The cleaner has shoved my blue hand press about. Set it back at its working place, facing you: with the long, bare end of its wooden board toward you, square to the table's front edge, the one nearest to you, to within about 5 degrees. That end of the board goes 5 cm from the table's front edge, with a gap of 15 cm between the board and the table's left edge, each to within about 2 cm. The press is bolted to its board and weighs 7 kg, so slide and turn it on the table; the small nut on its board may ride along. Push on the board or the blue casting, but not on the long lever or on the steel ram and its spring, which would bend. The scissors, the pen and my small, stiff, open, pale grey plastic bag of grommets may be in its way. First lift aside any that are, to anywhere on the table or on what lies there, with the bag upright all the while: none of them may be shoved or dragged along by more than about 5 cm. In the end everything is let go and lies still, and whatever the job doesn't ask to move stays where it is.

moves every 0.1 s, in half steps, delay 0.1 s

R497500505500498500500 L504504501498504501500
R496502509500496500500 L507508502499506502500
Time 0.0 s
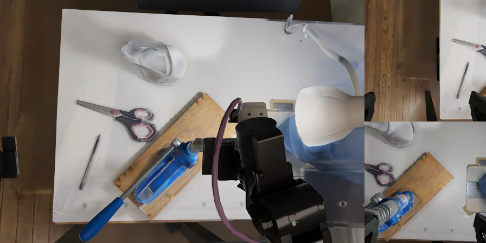C578 R553674268499590544600502498090 L437676268500588548600500500090

R488504524498490499500 L520522507493518506500
R479506539498484499500 L530536513489528507500
R474504550498480499500 L541546516488538509500
R469504554498476499500 L544550517486542510500
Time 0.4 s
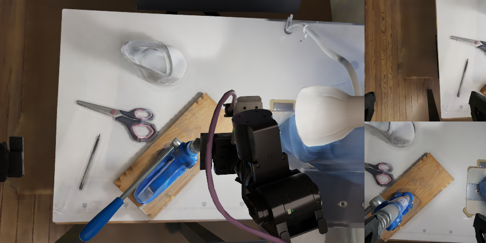C578 R552675271498591542600501502090 L439678270502589545600502492090

R467508554498472499500 L546552517489546511500
R465504555502472499500 L548552518489548511500
R464502553504472501500 L546552517488548509466
R464502553504472501500 L546550517490548509466
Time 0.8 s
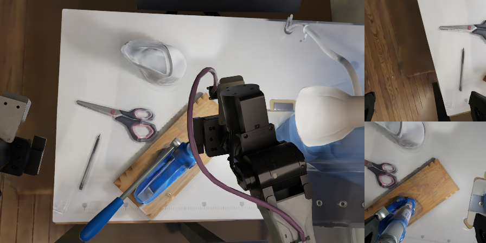C578 R548679279495592538599500514090 L447686273507592538595505470082

R463504555504470501500 L546552517491550506482
R463506555502470501500 L552554515491552506500
R462510553502470501500 L554552517491552504500
R464512551504470501500 L556552516492552500500
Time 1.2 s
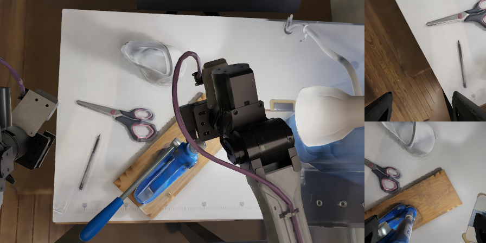C578 R544681286491593537597499525090 L452693277510594531587507452056

R465516547504470501500 L556552514491552498500
R465516549504470501500 L557554512491554496500
R465518549506470500500 L559552511493554496500
R467518548507470502500 L561552511492554494500
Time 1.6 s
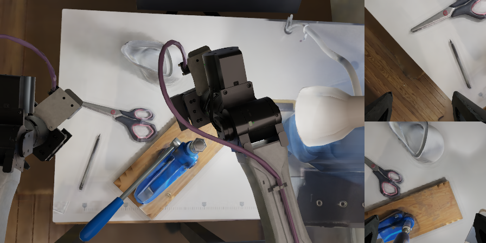C578 R539686295487593534592499538090 L461702281515596523571506430056

R467520546507470502500 L560552509492554494500
R465522549507468502500 L563552510492556492500
R465522549507468502500 L562550508494554491500
R467522548507470502500 L561546511495554489500
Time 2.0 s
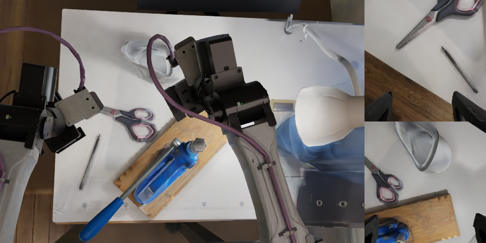C578 R535691301483593533586498550090 L469711285520597515552503414056

R467520546507470502500 L561542513496554486500
R465520549507470504500 L564542514498556486500
R465522547507468504500 L564540516498554484500
R465524547507470504500 L566536516500554484500
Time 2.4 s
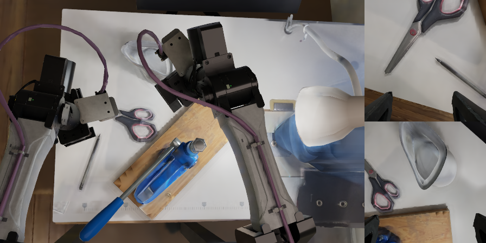C578 R531696308479593531579497561090 L477720288525597507529499404056

R467524546507470502500 L566536516499554482500
R467524546507470504500 L566538514499554480500
R474514534507476504500 L551524505499540482500
R475514529505478505500 L549522504499538482500
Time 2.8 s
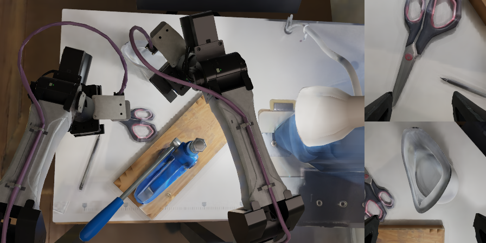C578 R527702315475592530570496571090 L485728292530595500506498400056

R476512527505480505500 L546516502500536484500
R477510529505480505500 L546518502498534484500
R479514524503482503500 L543520499496532485500
R481512522503484503500 L538516494496528485500
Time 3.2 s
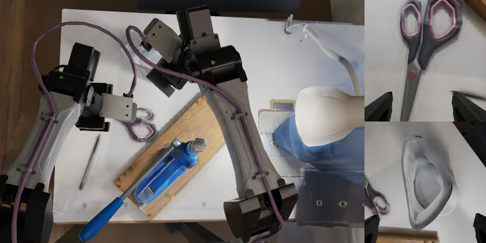C578 R525704319472591530564494577090 L490732294534594496490499400056

R484510519503486503500 L534510495496524486500
R485508514501488504500 L533508493494520487500
R485508514501488504500 L531508494494518487500
R487504512501490504500 L528504490493516487500
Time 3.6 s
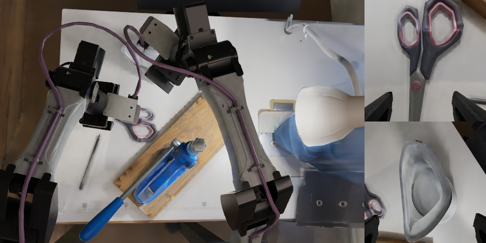C578 R523706321471591529560493580090 L493735295536593494481501402056

R488508509501492504500 L526506489493514489500
R488508509501492504500 L527506491493516489500
R488506509499492504500 L526504487493512489500
R489506507499494504500 L521502486491510490500
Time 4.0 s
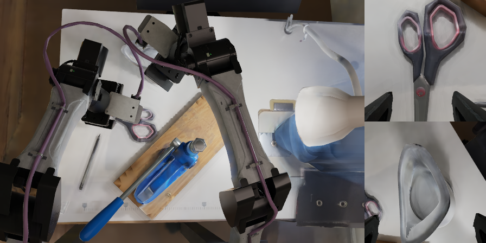C578 R522706322470591529558492581090 L495737296537593492475502403056

R491504504499496504500 L519498485492506492500
R494504500 L517498485492506492500
R494504500 L516498483492504492500
R494504500 L516498483492504492500
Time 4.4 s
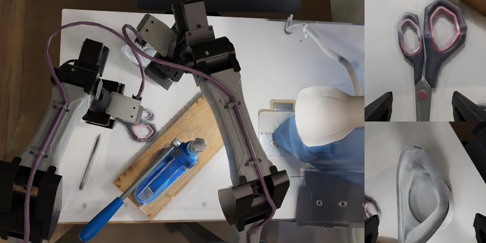C578 R522707323470591529557492582090 L495737296538592492474502404056

R494504502 L512498484492504494500
R496504501 L509500487493502496500
R499504502 L504500491493502498500
L500498494
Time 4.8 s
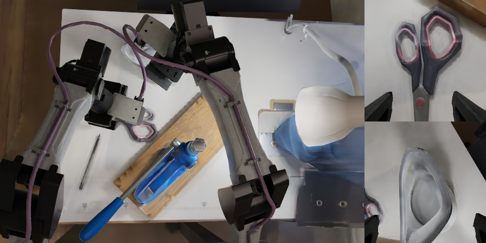C578 R521707323468590528556494583090 L497737295540591489472501404056

hold
R501496502
R501496502
hold
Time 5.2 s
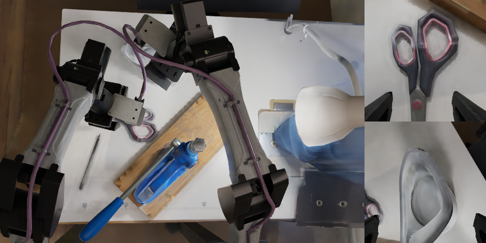C578 R521708323468590528556494583090 L498737294541590487472499404056

hold
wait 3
R504514499 L499512504
R504528499 L499524504
R506550498498502499500 L500544506
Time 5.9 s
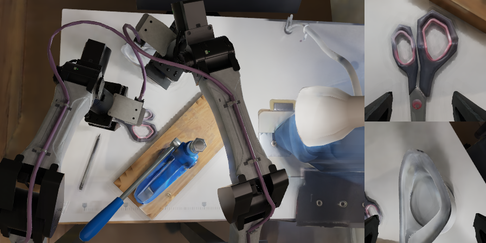C578 R521707324467590529556494583090 L498737294541590487472499404056

R505568497498504499500 L498564507
R504560499 L496570501
R501548504 L496566499
R500524508509502502500 L498546501
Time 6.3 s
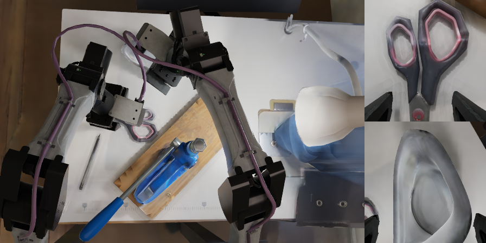C578 R522718322469592525556496583090 L498743295541590486471498404056

R500510508509502502500 L499532504
R501502504506502500500 L499520502
R502492501 L496518499
R504492499 L495518495
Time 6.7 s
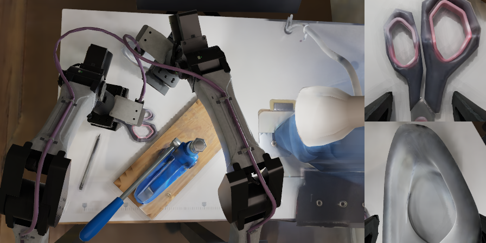C578 R521722323468591527556495583090 L498747295541590488471500404056

R503494497 L494518493
R505494495502502499460 L496518491499498502460
R505492495500502500460 L496518491499498502460
R503488497502502499460 L493518489497498503462
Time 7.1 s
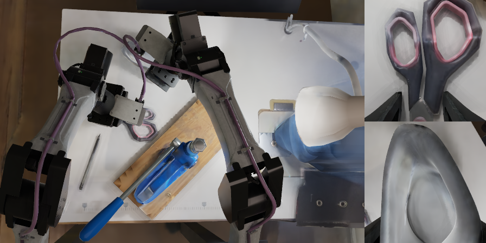C578 R521723324468591528556495583069 L498747296542590489471501404035

R503488497502502499460 L491516490497498505470
R503488495502502499460 L491516490497498505470
R501490498502502499460 L491516488497498505470
R500474500 L491502488
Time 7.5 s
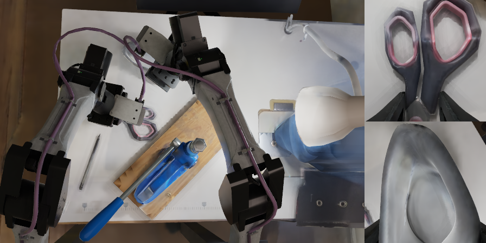C578 R522723323468591528557495582067 L499747296542590489472502404031

R501460502 L491486490497498505490
R499424502 L491452490495500505490
R497390505 L491418490495500505490
R493398512507498504490 L494420493
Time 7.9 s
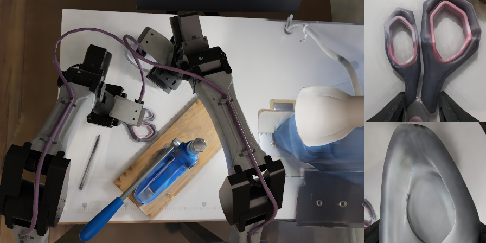C578 R523720321470592525558496582067 L498746295542590487472499404031

R491432515509498504490 L497432503
R493476504 L496450501506498500490
R496494499 L497458503506498500490
R493490506 L498458507508500500490
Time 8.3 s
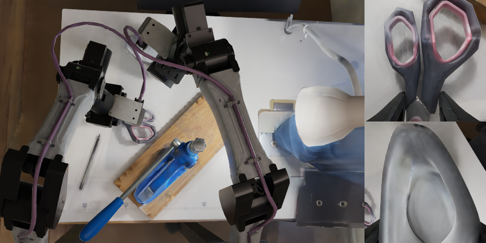C578 R523710322470591528558494581067 L498742294541590484472496404031

R491488513505498505490 L498458507508500500490
R491486515507498504490 L498464509508500500490
R491488515507498504490 L501474510506500500490
R491488513505498505490 L500490508
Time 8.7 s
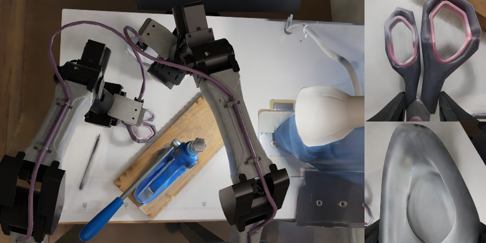C578 R523710322470592527558495581067 L498738294541590486472498404031

R490492511505498505490
R492496508 L498506499
R495502505 L500504500
R496504501 L500504500
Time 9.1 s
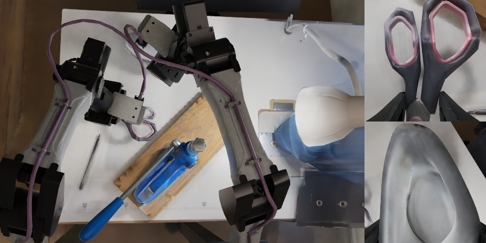C578 R522708323469590529558494582067 L497736295541591487472499404031

R498506501 L500504500
R500506500 L500504500
R500506500 L502504499
R502506499 L502504499
R502506499
R502506499
R502506499
R501506498
R509506502498504499490 L500504508500494500490
R518506506498508499490 L500504515500490500490
R539508513498518499490 L497506534500480500490
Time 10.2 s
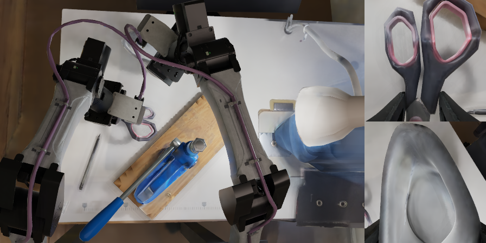C578 R522708323468590529558494582067 L497736295540591487472499404031

R555508519499528498490 L497508550500472500490
R575508524499540498490 L496512569500462500490
R586508527499546498490 L490518579498452501490
R590498528501550498490 L487520582498448501490
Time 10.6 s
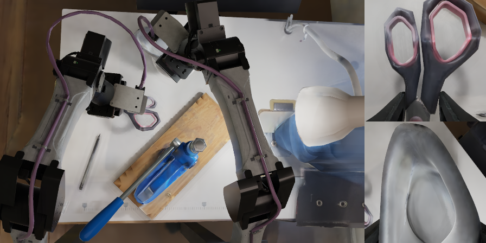C578 R528710326470590531565495576067 L498735300542591492480500402031

R589488530503550497490 L487520582498448501490
R589486530505550497490 L487518584498448501490
R588486528505552497490 L486518588500446500490
R588488528503552497490 L486518588500446500490
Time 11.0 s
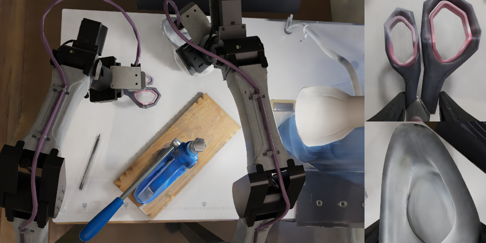C578 R543713330479591536582496557067 L496737313542591503506500400031

R588492526503552495490 L483518585500446500490
R590494528503552495490 L484518589500446500490
R592494534503552495490 L484518589500444500490
R566492530505540495490 L485518568500458500490
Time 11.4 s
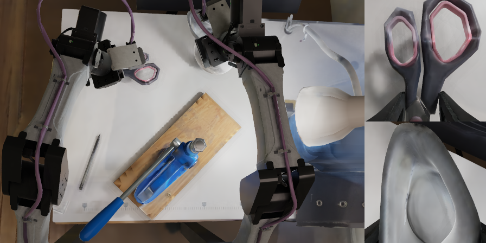C578 R556713333488591540593496537067 L495738324540591512530500405031

R563496527505538495490 L483520560500460500490
R557498520503534495490 L484522556500464500490
R549498520503530495490 L485522554501468502490
R540506518503524495490 L485530545501474502490
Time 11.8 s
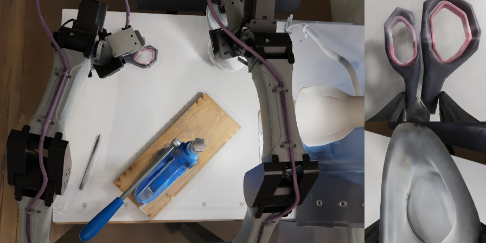C578 R564714336495591541598496521067 L494739332538591519546499411031

R537510513502522493490 L484536535501478502490
R532512512504518493490 L485538531501482502490
R528510511504516493490 L487534528502484501490
R521516509502512493490 L489528528504488501490
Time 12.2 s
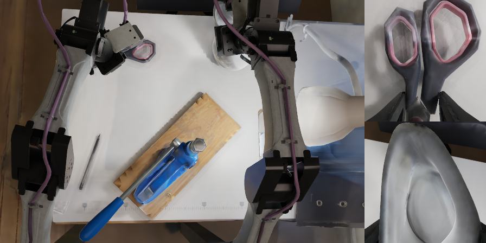C578 R568716337498591542599496514067 L493743334535592519553498415031

R518520504500510494490 L488524526506492500490
R516526500500510494490 L490526523506494498490
R516528498498510494490 L489532520504494501490
R515522500500508494490 L490534517502494499490
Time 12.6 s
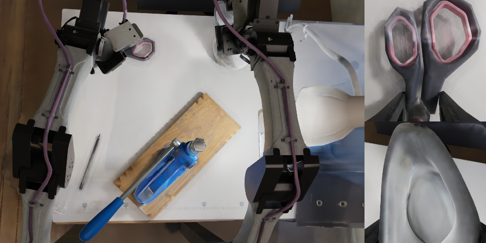C578 R568719338498591542599496513067 L493744335535591521555499416031

R516512504502508493490 L489536513
R516506504502508493490 L489534511
R515504502502508493490 L489528511
R515504500500508494490 L489526511
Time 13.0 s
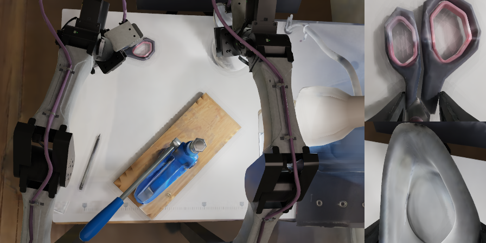C578 R568720338498591542599496512067 L493745336535591521555499417031

R516504500500508494490 L489526511
R516504498500508494490 L489524507
R516504498500508492490 L493518504
R514502498500506494490 L496512499
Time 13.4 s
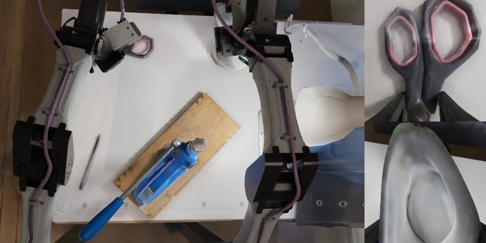C578 R569721338499591542599496511067 L492747337535591523556499417031

R510496499501504496490 L497512495
R504496501 L496510493
R502496499 L496510493
L496510493
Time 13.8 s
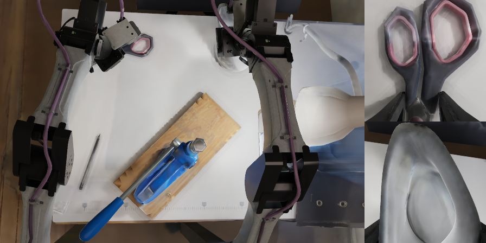C578 R570721338502591542599493509067 L492747338535590525557500418031

R500496500 L497508495
R498494501 L497508495
R498494501 L498508494
R498494501 L497508495
R498494501 L498508494
R498494501 L498508494
R498494501 L497508495
R498494501 L497508495
R498494501 L497506495
R498494501 L498506494
R498494501 L498506494
R500494500500500500523 L498506494499500502525
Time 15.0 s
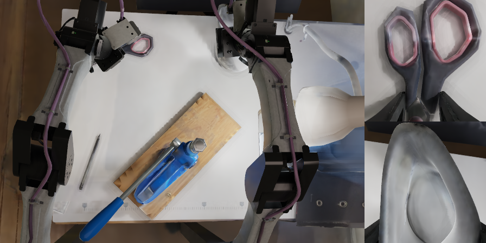C578 R570722338503591542599493509067 L492747338535590525557500418031

R498494501500500500523 L498506494498500501525
R498494501500500500520 L498506494498500501523
R499500496 L498506499
R500506492 L496506501
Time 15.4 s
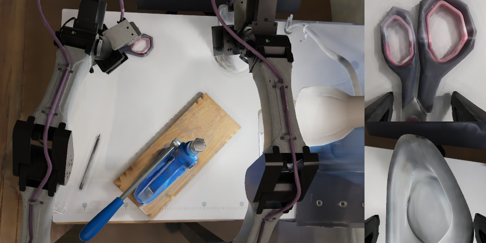C578 R570720339503590544599493509089 L492747337536590524556499417055

R499510490 L496506501
R499510490 L496506501
R499500490 L496496501
R500490492 L496486501
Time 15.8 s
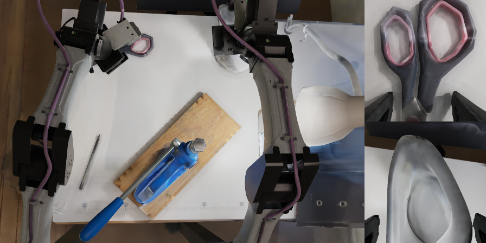C578 R570720339503590544599493509089 L492747337536590524556499417055

R498460494 L496458501
R499438496 L496428501
R499432490 L497412495501498502500
R500450484489500499500 L502396493506496498500
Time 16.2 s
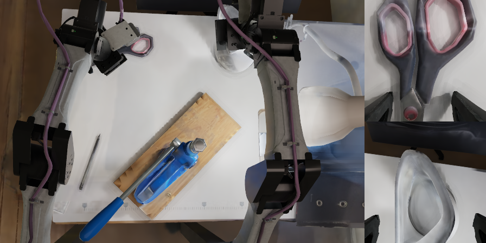C578 R570708340503588548599493508089 L490746335533593519557497418056

R493504458479500497500 L502404475510490497500
R490540445470500496500 L499406457512484497500
R491566444467500494500 L503400464517484495500
R486556440471500493500 L507404471521482494500
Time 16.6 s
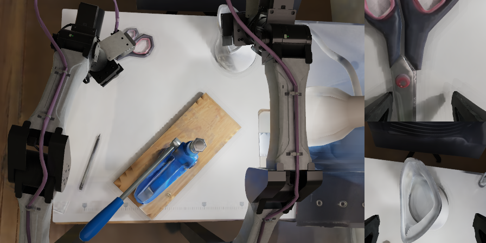C578 R571700337504589546599492508089 L486746324527596510562491422056

R479542435477498492500 L509410479528480495500
R478534433481498491500 L511414470526480495500
R478528433483498490500 L515412469528480495500
R479530437483500490500 L518412473530480494500
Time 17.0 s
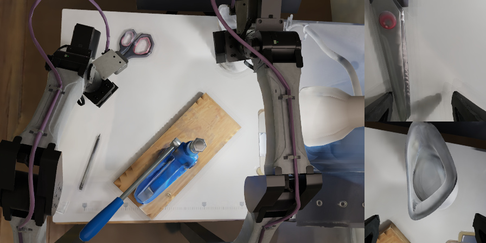C578 R568705328507593535599489511089 L482746311521597508571490430056

R480538439482500488500 L514418467528478495500
R484534455485502491500 L517420493529484492500
R482540457483500490500 L517424493529482492479
R479542454483500490500 L515430486527482493479
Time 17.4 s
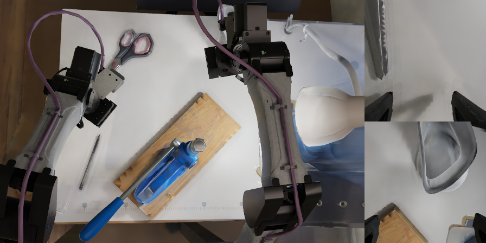C578 R565708320511595529598485512089 L480744299517598509578492438051

R477548446478500489500 L512434468523480494488
R471554446477500490500 L513432463526480495500
R471556452477500490500 L512434466526478495500
R470564450474500488500 L511438462526476495500
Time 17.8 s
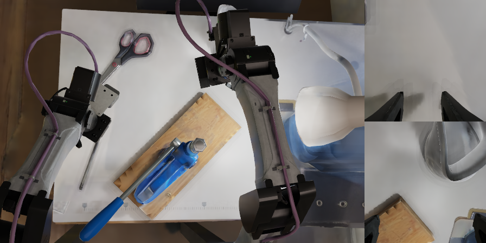C578 R561711315514596524597483515089 L477744288513599508583494445035

R480558458477500490500 L515440488527482493500
R480568462475500490500 L512444484527480493500
R481578466472500489500 L512448482525480493500
R479588466468500488500 L511450472523480494500
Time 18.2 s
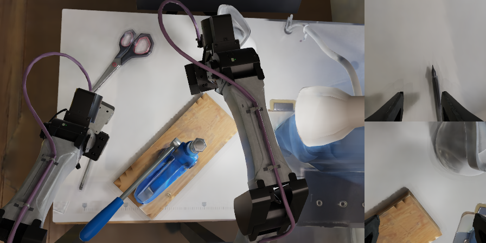C578 R556714311516597520597480517089 L475743275508599509590497456035

R481586468468500490500 L516448490525486493500
R485580473473500491500 L516452498525488491500
R489564480477500492500 L516454500525488491500
R488560485479500491500 L516456500523490492500
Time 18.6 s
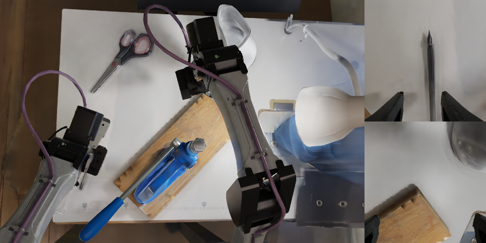C578 R552722309519598511596479519089 L473742267504599509593500463035

R488560485479500491500 L520456505525492491500
R490560480477500492500 L520456511523494492500
R494556477477500492500 L518458512522494490500
R496550478481500491500 L519458518522496490500
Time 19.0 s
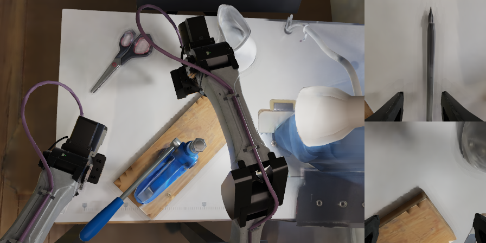C578 R550725310520598508596479520089 L472742262502600510595502468035

R496550478481500491500 L521458517522498490500
R494552479479498491500 L522458519522500490500
R495554481479498491500 L521460517522500490500
R499552480480500493500 L522460519522500490500
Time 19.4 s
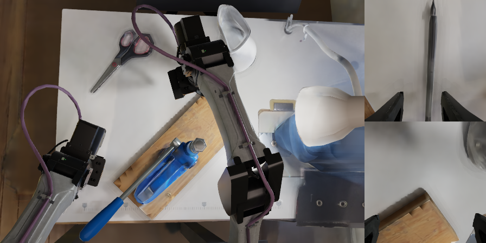C578 R549727310521598506595478521089 L472741261501599510595502470035

R502546477481500493500 L523460523522502490500
R502540477484500494500 L524460527522502488500
R503538479484500494500 L524460529522502488500
R503538479484500494500 L524460529522502488500
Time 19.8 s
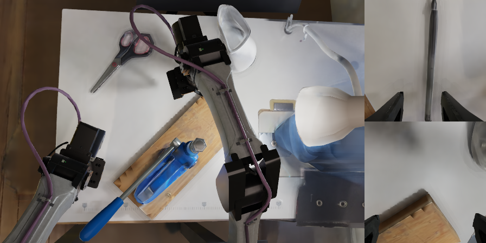C578 R549728310521598505595478522089 L472741260500599510596503471035

R503538479484500494500 L524460529522502488500
R503534481486500493500 L522462527520502489500
R502522485491500496500 L518472522514502492500
R502508491 L512484515509502494500
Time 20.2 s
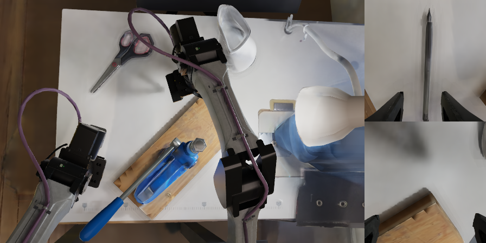C578 R549732308523597499595477523089 L473738262503599516596502470035

R501502496 L509492510505502497500
R503502495 L506492509
L504494507
L503494505
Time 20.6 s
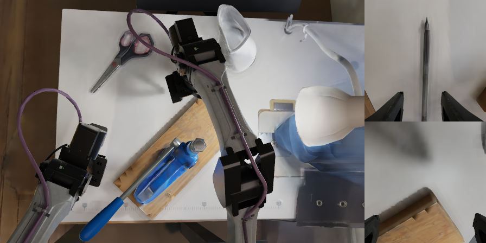C578 R549733308524597499595477523089 L474737263504598519595502470035

L503496503
L503496503
hold
hold
